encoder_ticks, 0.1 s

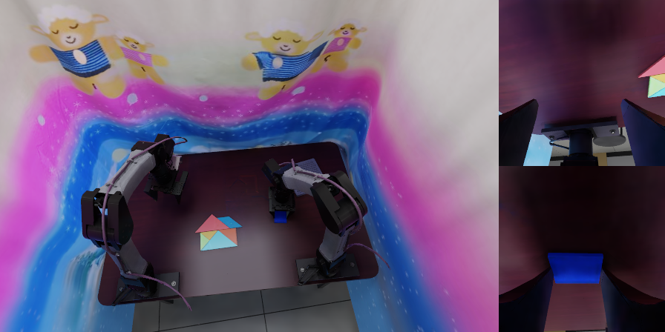R joints 26 100 55 -45 0 34, 215 -181 13, 0 0 -100, -13 -99 0, 47. L joints -15 104 84 -71 0 0, 283 237 114, -2 1 -100, -25 -97 0, 84. Camera -162 -41 1000, 53 -3 -85, -10 -100 -2
2349,3182,2669,1535,2049,2433,47,1881,3227,2999,1238,2048,2045,84

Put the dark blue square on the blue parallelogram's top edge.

2355,3135,2705,1506,2047,2440,43,1881,3227,2999,1238,2048,2045,85
